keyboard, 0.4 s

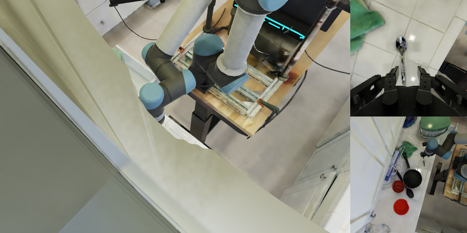R -77 949 383, -1 100 0, 31 0 95, 40. Camera 1027, 0 91 42, 100 0 0

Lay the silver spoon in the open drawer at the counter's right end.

> f4 s4 x1
